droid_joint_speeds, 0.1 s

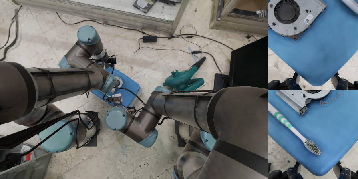R joints 148 -73 147 -168 -95 -131, 98 79 142, 12 2 -99, 16 -99 0, 68. L joints 54 -76 144 -156 -92 -45, 350 178 147, -5 -1 -100, -16 99 0, 68. Camera 75 2 941, 17 2 -99, 0 -100 -2

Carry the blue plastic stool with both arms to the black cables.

[-0.06, 0.06, -0.12, 0.05, 0.01, -0.10, 0.23, 0.17, 0.06, -0.10, 0.07, 0.00, 0.14, 0.23]
